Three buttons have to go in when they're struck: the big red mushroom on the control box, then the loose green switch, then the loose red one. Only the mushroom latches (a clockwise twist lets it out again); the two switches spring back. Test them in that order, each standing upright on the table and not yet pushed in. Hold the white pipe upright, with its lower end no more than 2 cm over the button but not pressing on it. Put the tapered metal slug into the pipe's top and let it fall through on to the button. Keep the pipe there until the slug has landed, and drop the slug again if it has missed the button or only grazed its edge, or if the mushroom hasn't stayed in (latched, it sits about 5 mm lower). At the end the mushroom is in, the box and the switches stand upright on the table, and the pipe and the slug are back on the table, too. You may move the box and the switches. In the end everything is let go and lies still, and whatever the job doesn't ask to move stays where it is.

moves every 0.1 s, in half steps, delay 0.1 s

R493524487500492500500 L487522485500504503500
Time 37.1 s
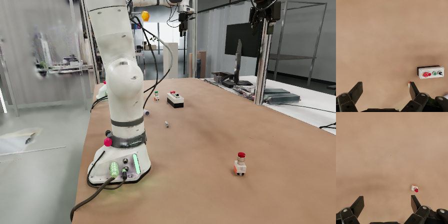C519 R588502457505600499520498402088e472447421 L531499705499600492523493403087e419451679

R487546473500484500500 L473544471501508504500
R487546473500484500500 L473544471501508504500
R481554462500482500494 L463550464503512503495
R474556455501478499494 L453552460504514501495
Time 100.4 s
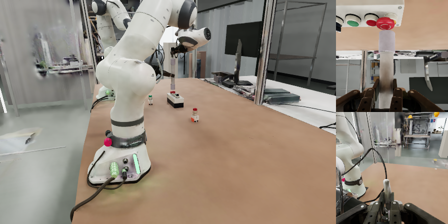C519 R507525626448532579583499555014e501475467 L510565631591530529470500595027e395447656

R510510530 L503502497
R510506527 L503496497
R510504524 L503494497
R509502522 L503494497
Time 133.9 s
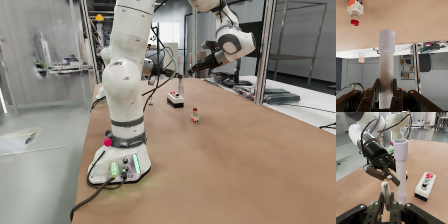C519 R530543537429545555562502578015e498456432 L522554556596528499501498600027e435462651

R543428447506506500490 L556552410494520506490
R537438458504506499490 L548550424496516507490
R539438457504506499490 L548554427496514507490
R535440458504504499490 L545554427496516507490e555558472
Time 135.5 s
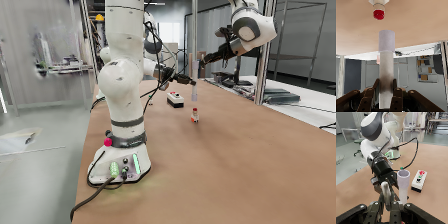C519 R542530517434544561568501573015e491452426 L539559536594529482519498598027e449475646

R513470496 L507542476496506504490
R511470497 L504542479497504503490
R511472497 L504540479497504503490
R511472497 L502540480497504503490
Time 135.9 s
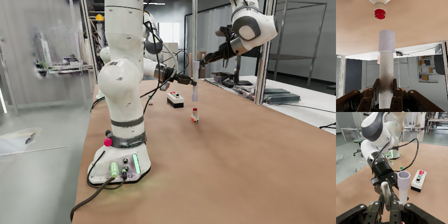C519 R543530517434545561568501573015e490452426 L539559535594529481520498598027e450476645

R511474500 L503538483496504504490
R510480504 L501530487
R506490506 L501518493
R503498506 L501504496
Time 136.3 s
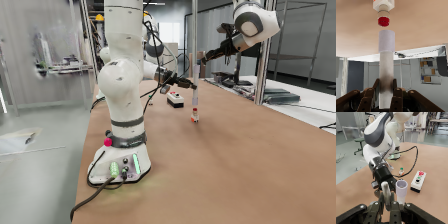C519 R544526516434545560567499574015e490451426 L540565533593530480522499598027e451479644

R500504506 L499494499
R499504504 L497488500
R501504504 L497490503
R503504503 L496492504
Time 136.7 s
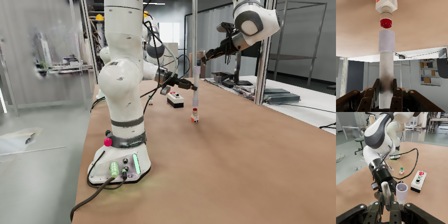C519 R544526517434546560567500574015e490451426 L540565532593530479522500598027e452480644

R503504503 L497492506
R503504503 L497492506
R503504503 L497492506
R503504503 L497492506
R503502503 L497494506
L497496506
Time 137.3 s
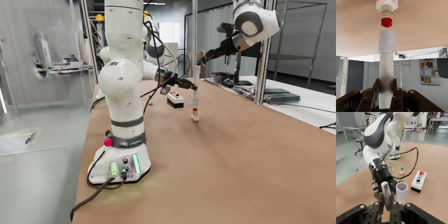C519 R544527517434545560567501574015e490452426 L540564532593530479522501598027e452480644

L496500507
L496502507
L496504507
L497502506
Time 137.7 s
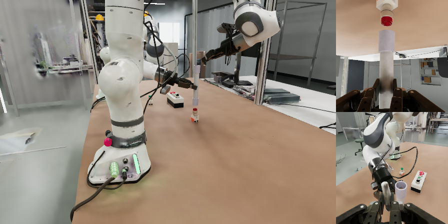C519 R544526517434545560567500574015e491452426 L540564532593530479522500598027e452479644

L500500506
hold
hold
hold
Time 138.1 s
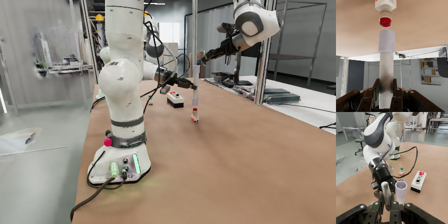C519 R544526517434545560567500574015e491452426 L540564533593530479522500598027e451479644

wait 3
R490500521 L500508494
R481500543 L501514490
R473498560 L501518490
R470496566 L501520490
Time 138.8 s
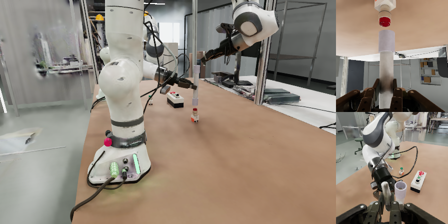C519 R543527520434547559567500575015e490452427 L540564533593530479522500598027e451479644

R473492563 L503522489
R481490551504504504490 L503522489
R488492541504504504490 L504520487
R492494534506504506490 L504518487
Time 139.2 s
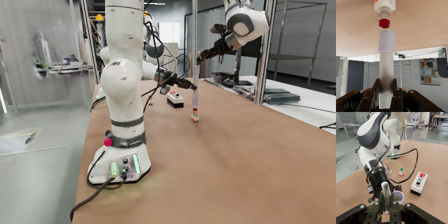C519 R538528528434548557566500576015e490452429 L539565533593530479522500598027e451479644

R495496531506506506490 L504518487
R495496531506506506490 L504516487
R495494526503506506490 L504516487
R495498523503504506490 L504516487
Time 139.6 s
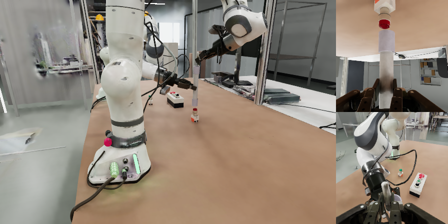C519 R538529530434548558566500575015e490452429 L539565533593530479522500598027e452479644

R495500523503504506490 L505512489
R496502521504504504490 L508508491
R496500518504504504490 L511502494
R497496514504504504490 L508498497
